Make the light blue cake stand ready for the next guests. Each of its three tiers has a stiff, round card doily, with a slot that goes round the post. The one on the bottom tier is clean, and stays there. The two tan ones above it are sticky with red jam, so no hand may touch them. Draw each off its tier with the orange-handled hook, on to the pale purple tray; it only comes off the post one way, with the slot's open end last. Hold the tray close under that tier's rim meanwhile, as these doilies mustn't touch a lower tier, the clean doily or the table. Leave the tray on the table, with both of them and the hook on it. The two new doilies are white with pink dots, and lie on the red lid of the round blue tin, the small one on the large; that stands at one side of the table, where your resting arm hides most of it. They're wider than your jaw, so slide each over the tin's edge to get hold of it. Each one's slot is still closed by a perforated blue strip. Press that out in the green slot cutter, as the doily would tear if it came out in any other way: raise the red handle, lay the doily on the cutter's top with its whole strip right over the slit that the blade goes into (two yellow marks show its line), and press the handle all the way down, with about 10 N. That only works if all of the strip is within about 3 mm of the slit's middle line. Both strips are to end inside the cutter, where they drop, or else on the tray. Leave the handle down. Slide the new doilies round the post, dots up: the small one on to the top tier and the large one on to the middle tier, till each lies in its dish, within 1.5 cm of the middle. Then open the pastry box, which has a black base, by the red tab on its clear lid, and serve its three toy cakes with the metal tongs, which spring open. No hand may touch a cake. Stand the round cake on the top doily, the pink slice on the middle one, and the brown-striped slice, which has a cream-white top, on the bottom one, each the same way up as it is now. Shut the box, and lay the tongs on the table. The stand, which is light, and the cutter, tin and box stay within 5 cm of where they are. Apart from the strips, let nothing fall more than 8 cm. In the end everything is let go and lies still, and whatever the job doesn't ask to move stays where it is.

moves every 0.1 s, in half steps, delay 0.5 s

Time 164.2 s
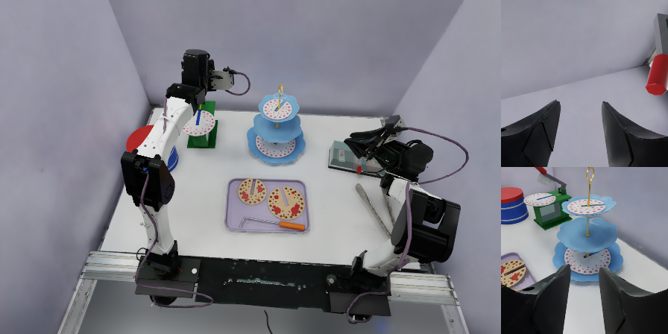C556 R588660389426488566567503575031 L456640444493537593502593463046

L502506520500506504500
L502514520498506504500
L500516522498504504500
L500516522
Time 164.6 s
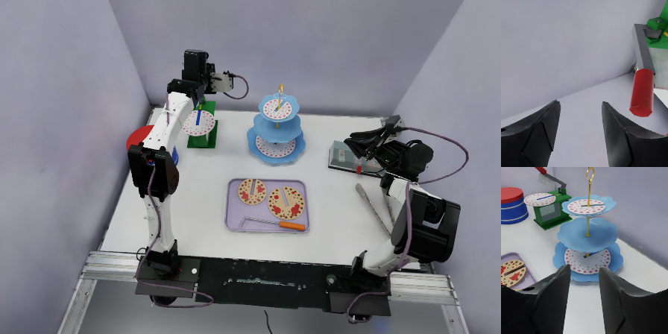C556 R588660389426488566567503575031 L456649449499546589500589454046

L501514516
L503510512
L503504508
L503502508
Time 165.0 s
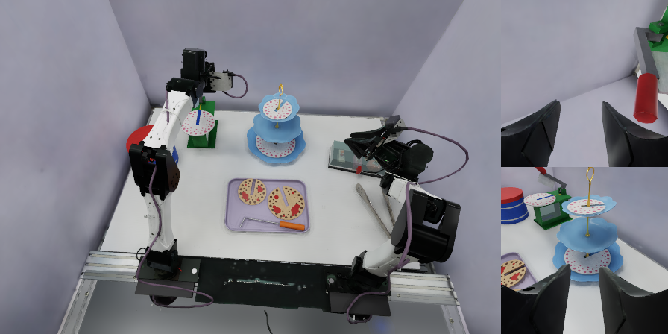C556 R588660389426488566567503575031 L456650451500546589500589454046

L503502508
L503504508
L502504506
L502504504
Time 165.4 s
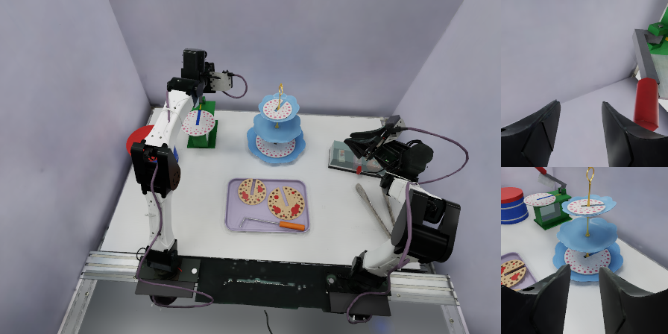C556 R588660389426488566567503575031 L456651453501547588500588453046

hold
hold
hold
L502506496498500498500
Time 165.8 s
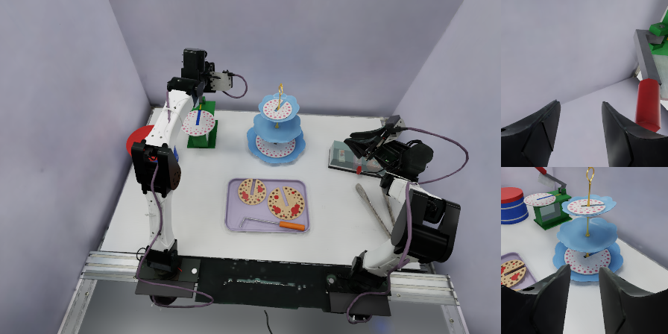C556 R588660389426488566567503575031 L456651453501547588499588453046

L501514492
L500540474488500499500
L499564456480500500500
L499548456482500499500
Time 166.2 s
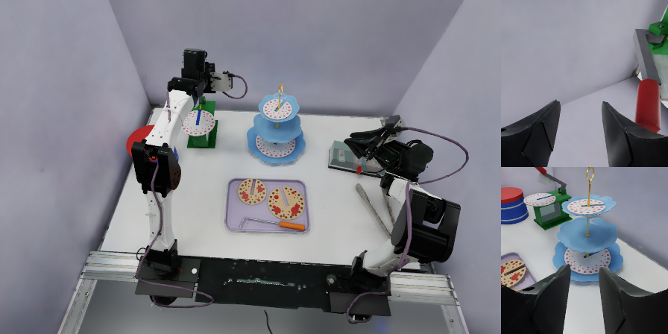C556 R588660389426488566567503575031 L456652454501547588497588453046

L498532444480500498500
L499530436474500496500
L497536432472498496500
L498556426462498497500
L496572424454498498500
L497580432454498498500
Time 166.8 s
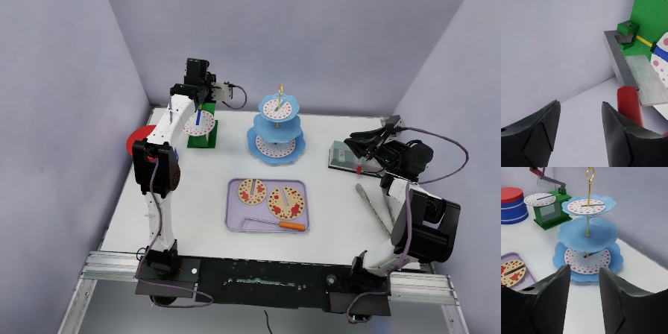C556 R588660389426488566567503575031 L456663451500555583495583445046

L498584444456498497500
L502594448458498497500
L504608450458498495500
L506618445456498495500
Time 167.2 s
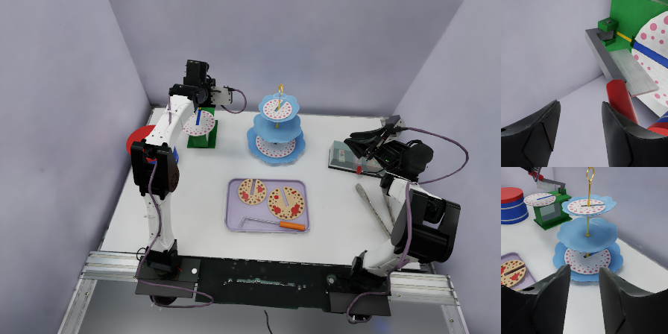C556 R588660389426488566567503575031 L455667446500563578495578437046

L504600450464498497500
L506600449462498497500
L506602447462498497500
L504596450464498497500
